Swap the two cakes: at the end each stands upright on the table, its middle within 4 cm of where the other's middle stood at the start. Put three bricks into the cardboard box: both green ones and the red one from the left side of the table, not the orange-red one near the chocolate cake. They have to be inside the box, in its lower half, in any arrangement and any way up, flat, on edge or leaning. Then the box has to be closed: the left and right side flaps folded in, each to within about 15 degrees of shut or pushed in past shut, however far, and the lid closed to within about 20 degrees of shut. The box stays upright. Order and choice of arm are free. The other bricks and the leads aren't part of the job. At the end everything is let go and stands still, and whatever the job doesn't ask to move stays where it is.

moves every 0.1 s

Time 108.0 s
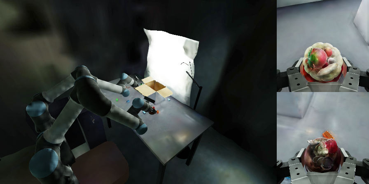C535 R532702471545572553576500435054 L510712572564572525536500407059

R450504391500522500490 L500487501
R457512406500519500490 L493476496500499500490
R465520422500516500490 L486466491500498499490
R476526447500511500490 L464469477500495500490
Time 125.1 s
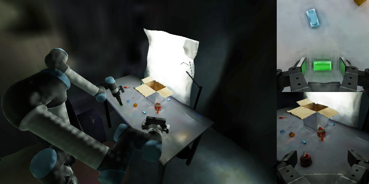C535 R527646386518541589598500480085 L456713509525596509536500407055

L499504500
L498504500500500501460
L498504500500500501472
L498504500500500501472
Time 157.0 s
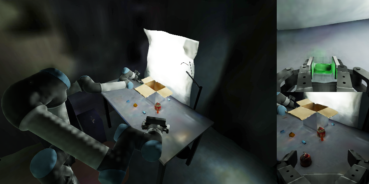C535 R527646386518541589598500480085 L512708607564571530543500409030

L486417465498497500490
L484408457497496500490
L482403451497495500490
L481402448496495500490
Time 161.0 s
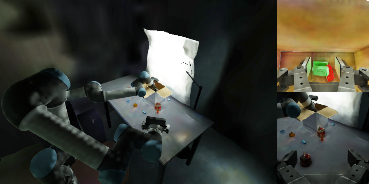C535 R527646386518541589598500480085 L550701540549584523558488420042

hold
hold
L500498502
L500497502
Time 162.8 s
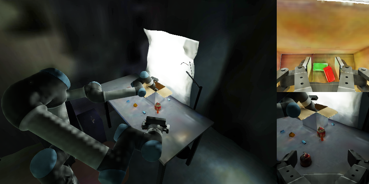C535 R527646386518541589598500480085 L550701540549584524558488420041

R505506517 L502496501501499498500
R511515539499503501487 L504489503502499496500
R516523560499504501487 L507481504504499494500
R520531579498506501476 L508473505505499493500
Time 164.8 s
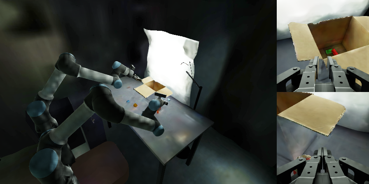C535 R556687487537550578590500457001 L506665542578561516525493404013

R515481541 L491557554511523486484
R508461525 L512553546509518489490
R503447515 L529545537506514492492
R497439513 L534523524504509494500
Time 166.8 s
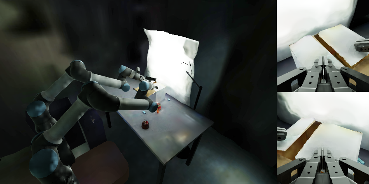C535 R538671523538550578590500457001 L526669541586550505506500400002

R499505502 L507515489
R499503502 L505510492
R499503501 L503506495
R500503501 L502504496
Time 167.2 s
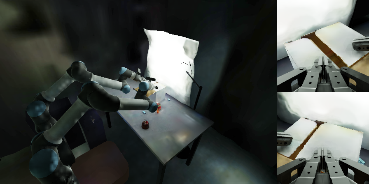C535 R538671523538550578590500457001 L527672540586550505506500400002

R500502501 L501502497
R500502501 L501501497
L501500497
L501500497
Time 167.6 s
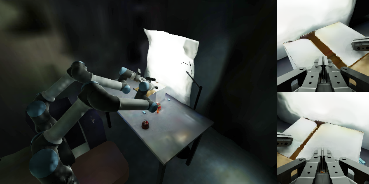C535 R538671524538550578590500457001 L527672539586550505506500400002

L501501497
L500501498
hold
hold
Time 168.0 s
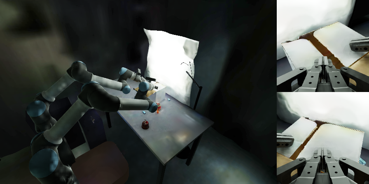C535 R538672524537550578590500457001 L528673539586550505506500400002

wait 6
R498491495 L496490501
R497482491 L491482501
R494472473500500500514 L476468496
R493463456501499500500 L461456491500499499499
R492465432501497500512 L441451482501497498499
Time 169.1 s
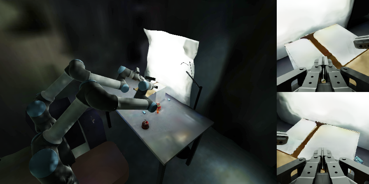C535 R537667519537550578590500457005 L523667538586550505506500400002

R492469413502496500512 L426449475501495498499
R491474400502495499513 L416457468501494497499
R491477392503495499507 L411466462501493497499
R490479388503494499517 L410484456501493497499
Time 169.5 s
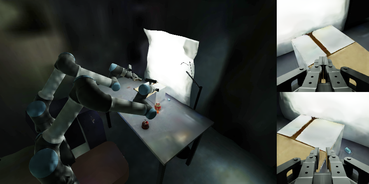C535 R536661497534549580592501460016 L504657531587549510511500401002

R490480386503494499517 L410499452501493497499
R490481385503494499521 L416516450500493497499
R490482385503494498518 L421529450500493497499
R490482385503494498521 L442540454500493497499
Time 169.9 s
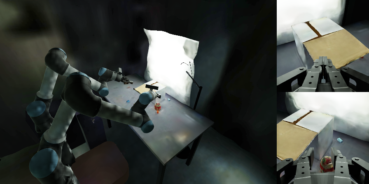C535 R534658473531547583594501465031 L486659521587547514516501401002

R490482385503494499517 L461547459500493497499
R490482385503494499521 L493553469501493497499
R489482386503494499517 L520558477501493497499
R489483386503494499521 L546562485501493497499
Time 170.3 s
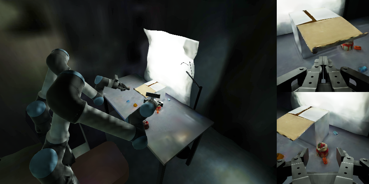C535 R532653442526545585595501470051 L480673511587545520523501403002

R489483386503494499518 L564565491500493497499
R489483386503494499521 L572552498500495497499
R489483386503495499518 L574539504500496498499
R489483389503495499521 L559508506
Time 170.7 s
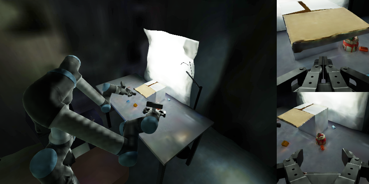C535 R530650417522544587597501475066 L493685510587543524527500404002

R489483391503495499517 L544481506
R490485409503496499514 L528457504
R492487427503497499511 L517440503
R494489452502498499506 L515429505
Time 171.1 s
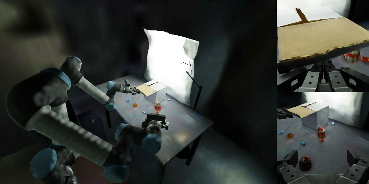C535 R528648393519542589598501479083 L503681511587543526528500404002

R496492471 L515423507
R497494484 L522424514
R499495492 L528426520
R499496496 L537434527
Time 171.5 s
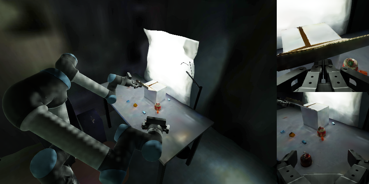C535 R527646386518541589598501480085 L508662514587543525528500404002

R500496498 L544442533
R500497499 L551455539
R500497499 L556468543
R500497499 L559487545
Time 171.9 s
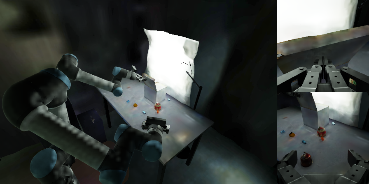C535 R527646386518541589598501480085 L518651521587543525528500404002

R500497499 L560502545
R500497499 L557519543
R500497499 L553532541
R500497499 L545542535
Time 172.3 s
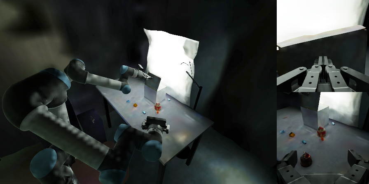C535 R527646386518541589598501480085 L534654533587543526528500404002

R500498499 L538549530
L528546523
L520542517
L513533511
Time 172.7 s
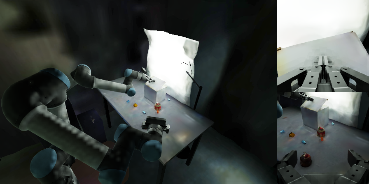C535 R527646386518541589598500480085 L541663538587542526528500404002

L508524508
L505515505
L503509504
L502505503
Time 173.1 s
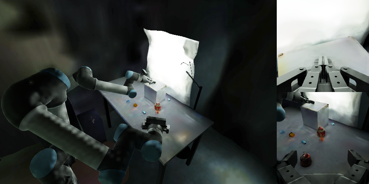C535 R527646386518541589598500480085 L543669539587543525528500404002

L501502502
L500501502
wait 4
L497492499
L493485496
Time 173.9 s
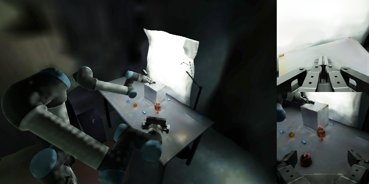C535 R527646386518541589598500480085 L543669540587543526528500404002

L485478482500500501514
L478471469499500502500
L471481446499500505512
L466492428498500508512
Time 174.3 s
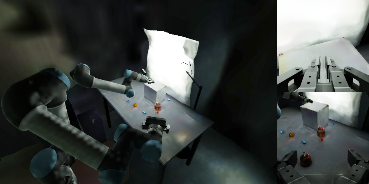C535 R527646386519541589598500480085 L538665533586545525528500404013

L462503413497500510514
L460511405496500512508
L459515400496500512519
L458517399496500513520
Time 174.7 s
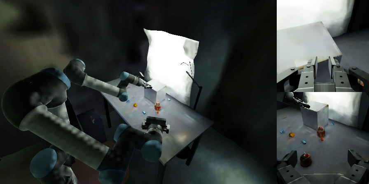C535 R527646386518541589598500480085 L529668512581553524528500404022

L458519398496500513523
L458520398496500513520
L458520398496500513523
L458520398496500513520
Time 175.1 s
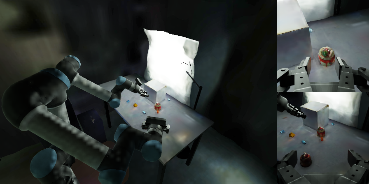C535 R527646386518541589598500480085 L520674488575563522528500404042

L460523398496500513522
L462525399497500513519
L466531400497500513522
L470536401497500513520
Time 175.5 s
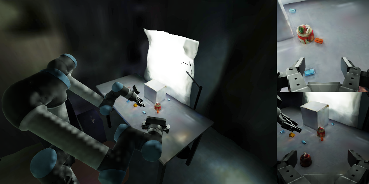C535 R527646386518541589598500480085 L512679466568570520528500404060

L475540404496500513523
L479543407496500513520
L483537423497500511515
L487531439498500509512
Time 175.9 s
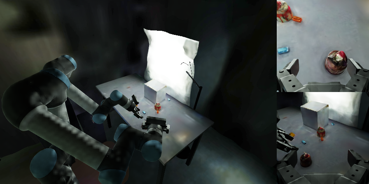C535 R527646386518541589598500480085 L506690442560578517528500404082

L491522459499500506505
L494514475499500504500
L496509486
L497505493
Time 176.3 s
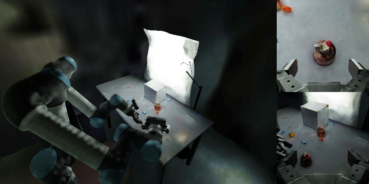C535 R527646386518541589598500480085 L505694435557581517528500404085

L498503496
L498502497
L498502498
L499502498
L499501499
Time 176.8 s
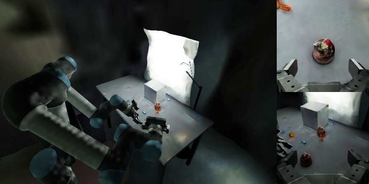C535 R527646386518541589598500480085 L504694434556581516528500404085

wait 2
L504508500
L509515501
L518527503
L527537505
L532542508
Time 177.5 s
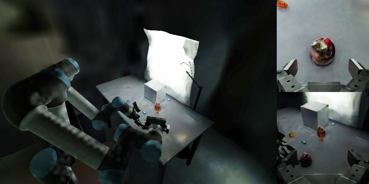C535 R527646386518541589598500480085 L507699434556582516528500404085

L534545509
L530539509
L526533508
L520523507
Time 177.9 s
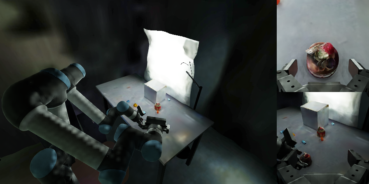C535 R527646386518541589598500480085 L514711436555582516528500404085

L515516505
L510509504500500499495
L507504503500500499495
L505501503500500499495
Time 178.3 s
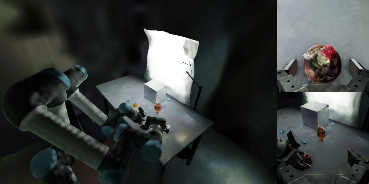C535 R527646386518541589598500480085 L517714436556582516528500404083

L503499502
L503498502
L502498502
L502498502
L502498502
L502498502
L502498502
L502498502
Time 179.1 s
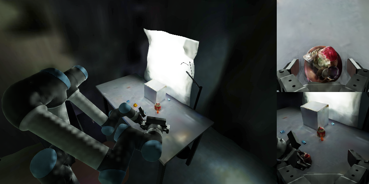C535 R527646386518541589598500480085 L517714437556581516528500404080

L502498501
L501499500500500499490
L501499500500500500490
L500499500500500500478
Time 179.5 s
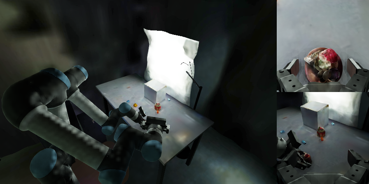C535 R527646386518541589598500480085 L518714437556581516528500404076

L500499500500500500478
L499499500500500500460
L499498500500500500460
L499498499500500500460
